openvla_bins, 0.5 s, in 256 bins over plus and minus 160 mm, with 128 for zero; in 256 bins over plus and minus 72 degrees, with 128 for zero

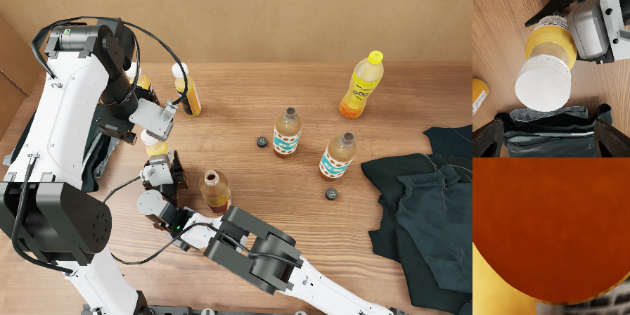R -188 -2 790, -12 -86 50, 99 -15 -2, 51. L -218 -63 646, -4 39 92, -31 87 -39, 63. Camera 752, -6 -44 -89

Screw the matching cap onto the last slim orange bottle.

128 129 128 128 128 128 135 113 172 55 164 100 113 235
